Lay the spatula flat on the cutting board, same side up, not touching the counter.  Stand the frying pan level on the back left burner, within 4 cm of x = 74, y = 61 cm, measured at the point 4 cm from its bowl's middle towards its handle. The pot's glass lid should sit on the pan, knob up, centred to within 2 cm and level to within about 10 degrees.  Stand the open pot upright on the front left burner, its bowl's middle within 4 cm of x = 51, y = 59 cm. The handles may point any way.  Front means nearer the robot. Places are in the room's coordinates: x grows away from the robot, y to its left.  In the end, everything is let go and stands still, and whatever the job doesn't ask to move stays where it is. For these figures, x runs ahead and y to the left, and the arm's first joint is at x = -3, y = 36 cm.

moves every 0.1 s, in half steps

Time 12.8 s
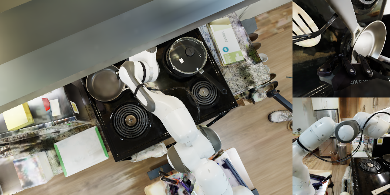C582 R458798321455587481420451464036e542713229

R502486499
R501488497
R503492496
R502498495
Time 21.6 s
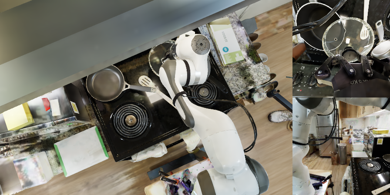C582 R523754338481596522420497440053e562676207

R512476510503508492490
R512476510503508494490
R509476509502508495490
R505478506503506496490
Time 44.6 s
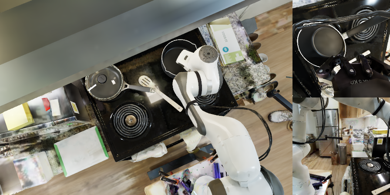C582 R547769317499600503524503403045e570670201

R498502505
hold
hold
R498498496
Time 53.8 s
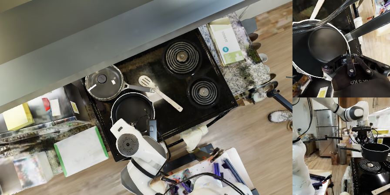C582 R479758239500600505503505400005e573661168

R465616446
R481608467
R495584487
R501564497
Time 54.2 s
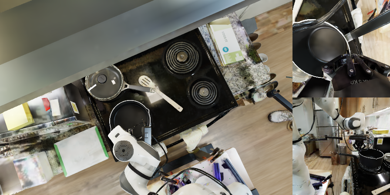C582 R475775234500600504501504400005e568662171

R504544498
R504534498
R505524497
R507520496
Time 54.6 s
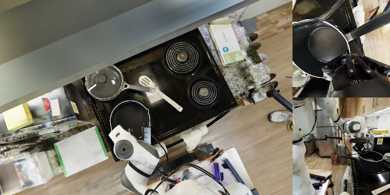C582 R475780234500600504501504400005e566662173

R506514495
R506508495
R506504495
R506502495
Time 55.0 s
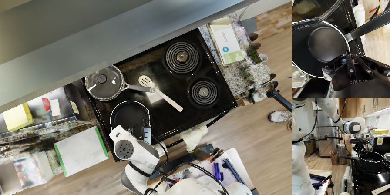C582 R475781234500600504500504400005e565663174

R506500495
R506500495
R507500496
R506498499
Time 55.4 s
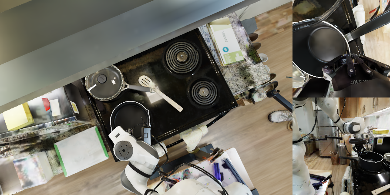C582 R475782234501600505501505400005e565663174

R506498499
R506498499
R506500499
R506504499
R504504500
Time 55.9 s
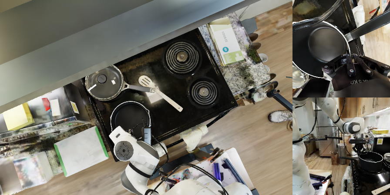C582 R475782234501600505501505400005e566662173

R503504501
R501502502500502500540
R501502502500502500540
R500502500498500501538
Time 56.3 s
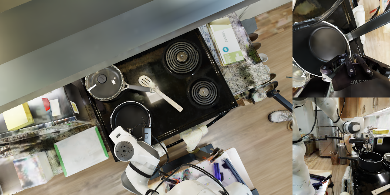C582 R475780234500600506500506400021e566662173

R503510496497500499528
R504516495496500497520
R503518494496500497511
R500516496
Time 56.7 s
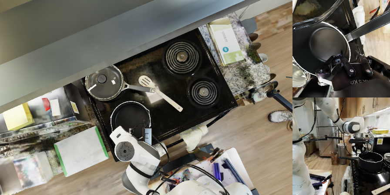C582 R476781234501600506500506400045e566662173

R499512498
R497508499
R496502500
R494498501
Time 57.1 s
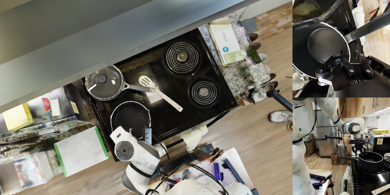C582 R476782234502600505500505400045e566662173

R494496501
R494496501
R494498501
R496482500
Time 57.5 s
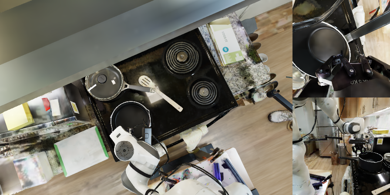C582 R476782234501600505500505400045e566662173

R497464499
R500442496
R506424490
R532424492498504501500
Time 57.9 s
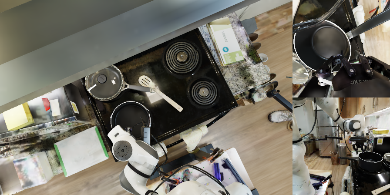C582 R474776235500600506500506400045e567662172

R558432495498506501500
R599450509499512503500
R633466521500518504500
R657482538499524507500
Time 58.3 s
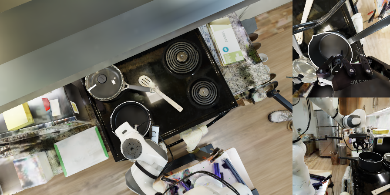C582 R485768239499600506491506401045e575661166

R668490546501528511500
R660500561501530515500
R649506569502532517500
R630516581503534519500
